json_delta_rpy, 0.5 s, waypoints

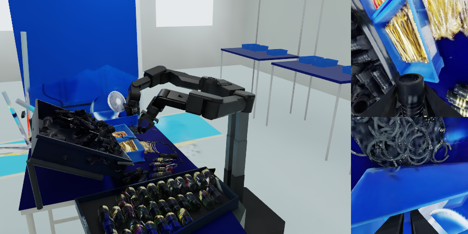R 683 -268 59, 25 -14 -96, 97 0 25, 8. L 724 181 152, 57 -6 -82, -75 38 -55, 37. Base. Camera 1137 1656 777, -36 -87 -34, -92 38 0

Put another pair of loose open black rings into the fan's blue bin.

{"right": {"position": {"x": -4.8, "y": 0.8, "z": 3.9}, "rotation": {"roll": 0.0, "pitch": 1.2, "yaw": 0.1}, "grip": 0.14}, "left": {"position": {"x": -26.1, "y": -71.0, "z": 6.9}, "rotation": {"roll": 15.5, "pitch": -5.1, "yaw": -11.7}, "grip": 0.30}, "base": {"forward": -0.1, "left": 0.0, "turn_left": -0.1}}
